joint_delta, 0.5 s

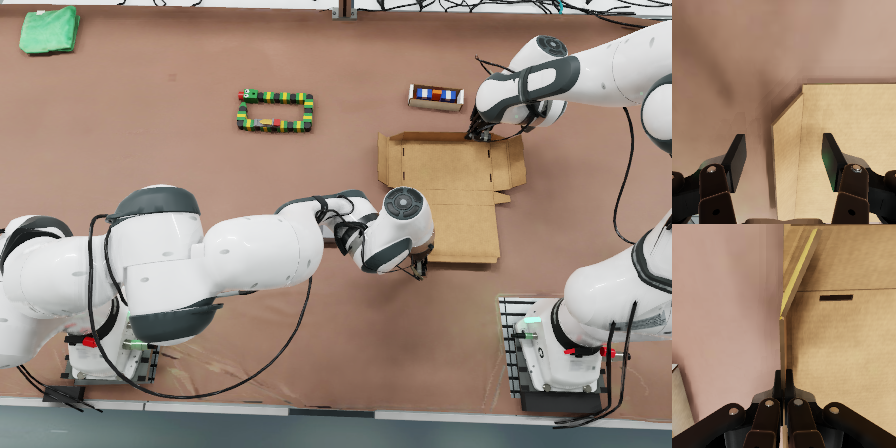R joints -4 24 18 -131 12 157 93, 517 -364 42, 0 21 -98, -100 2 0, 4. L joints -92 50 18 -89 -34 150 -145, 164 -218 35, -1 -26 -97, 100 -1 0, 62. Camera -142 -15 1094, 35 1 -94, 2 -100 -1

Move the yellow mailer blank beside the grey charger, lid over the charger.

R500500500500500498500496 L503496496497498498503460
